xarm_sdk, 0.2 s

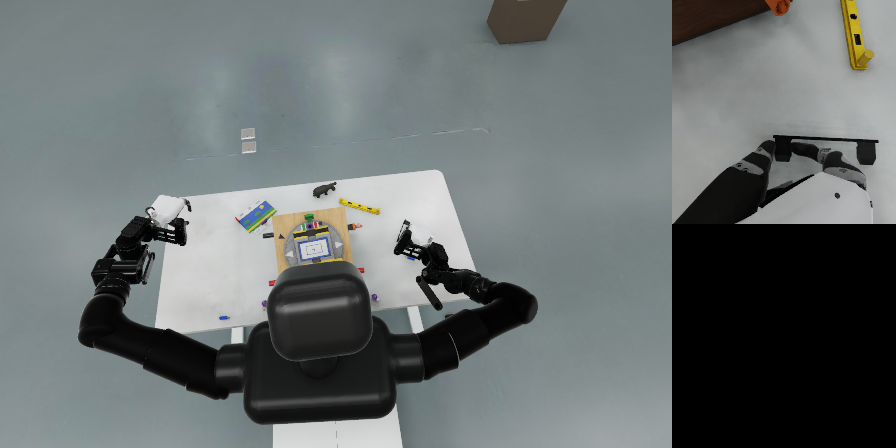R 432 -292 38, 30 51 -80, 90 -43 6, 13, tips -3 146 196, -4 164 211, -20 118 166, -41 123 160, -62 131 156. L 512 415 174, 27 -25 -93, 92 -20 32, 31, tips 13 116 202, 14 168 216, 27 115 170, 49 119 164, 70 124 158. Camera -108 -35 1151, 49 -3 -87, -8 -100 -1
right.set_servo_cartesian([432.1, -292.3, 37.8, 175.7, -36.2, 67.2])
right.set_gripper_position(126)
right.move_thumb(-3.3, 145.6, 195.8)
right.move_index(-3.6, 163.9, 211.1)
right.move_middle(-19.5, 118.0, 166.2)
right.move_ring(-41.2, 123.4, 160.2)
right.move_little(-62.4, 131.0, 156.1)
left.set_servo_cartesian([511.9, 415.0, 173.7, 160.9, 10.1, 74.1])
left.set_gripper_position(277)
left.move_thumb(13.2, 116.4, 202.0)
left.move_index(14.2, 168.0, 215.7)
left.move_middle(26.8, 115.4, 169.8)
left.move_ring(48.8, 119.4, 163.8)
left.move_little(70.2, 124.5, 157.8)

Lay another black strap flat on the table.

right.set_servo_cartesian([437.5, -294.7, 49.0, 173.4, -33.1, 70.6])
right.set_gripper_position(0)
right.move_middle(-19.5, 118.0, 166.1)
left.set_servo_cartesian([511.9, 415.2, 173.7, 160.8, 10.1, 74.1])
left.set_gripper_position(268)
left.move_index(14.2, 168.6, 215.7)
left.move_ring(48.7, 119.4, 163.7)
